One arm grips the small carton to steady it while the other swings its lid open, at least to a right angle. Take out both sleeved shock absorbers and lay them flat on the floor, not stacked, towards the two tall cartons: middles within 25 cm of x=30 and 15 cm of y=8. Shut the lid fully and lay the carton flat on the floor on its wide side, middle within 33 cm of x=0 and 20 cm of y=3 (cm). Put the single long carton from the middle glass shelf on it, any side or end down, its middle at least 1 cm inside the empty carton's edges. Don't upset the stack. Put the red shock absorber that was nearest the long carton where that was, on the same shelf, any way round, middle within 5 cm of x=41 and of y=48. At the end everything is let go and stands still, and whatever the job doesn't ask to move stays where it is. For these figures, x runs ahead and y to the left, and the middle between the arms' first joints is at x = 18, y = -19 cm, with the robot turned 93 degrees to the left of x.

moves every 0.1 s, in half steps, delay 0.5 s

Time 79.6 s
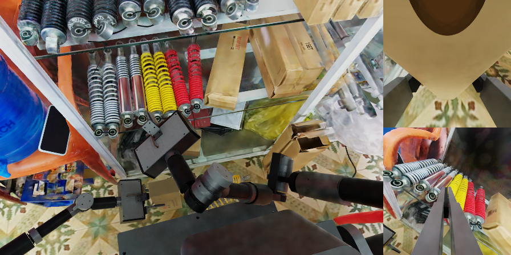C563 R471652336458534584574458553000e563689290 L471759299586547518521500402052e356684222

hold
hold
L499498502e503504495
L495490503499496496490e505510483
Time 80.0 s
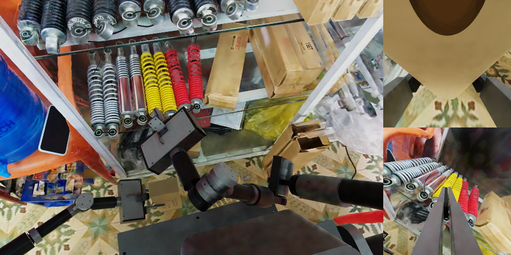C563 R474651338461534586575457551000e564690288 L471759299586547518521500402052e356684222

L488482505496492491490e507514465
L480478507493488488490e513520450
L467474508491484485490e515522434
L455472505492482483490e518520422
L440472499492480483490e521518410
L426474491491478485490e523514403
L415478484493476488490e524508399
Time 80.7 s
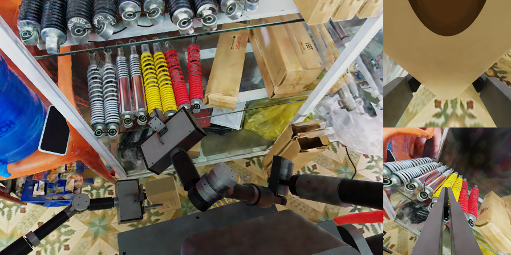C563 R474651338461534586575457551000e564690288 L468757299587544520524497403052e357686216

L410482474492478490490e526502399
L408484466492480492490e527496404
L409486462493482494490e525490412
L418490458495484497490e523488421
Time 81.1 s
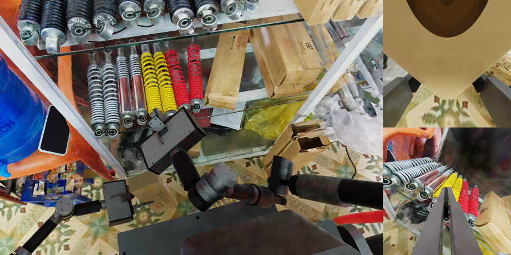C563 R474651338461534586575457551000e564690288 L458751299589535529535488407052e361690201

L430492461496486499490e522486433
L448494468498490501490e515488450
L470496480498494501490e510492471
L488498491e505498489
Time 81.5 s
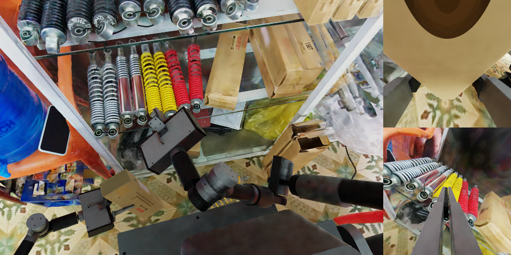C563 R474651338461534586575457551000e564690288 L439746293586531540547480414052e366690181

hold
hold
hold
hold
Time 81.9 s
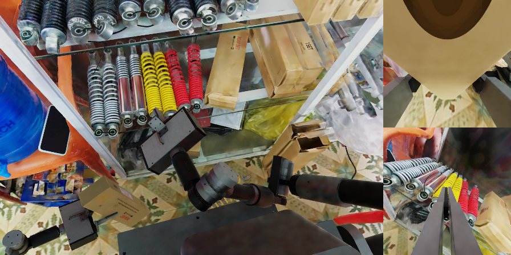C563 R474651338461534586575457551000e564690288 L427744286582532547554478419052e369688169

L510498501497492489490e517506492
L534494503484470465490e557518465
L549494501467444436490e611524430
L543502493453424411490e655518404
L516522477443412400490e685498395
L489546456441408400490e692474399
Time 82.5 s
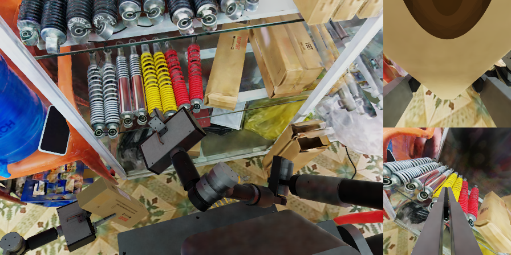C563 R474651338461534586575457551000e564690288 L426744286582531548555477420052e373688166

L472564435448414408490e679456417
L472564425458430425490e646452441
L482546444474456456490e592464466
L494518476489482485490e537484487
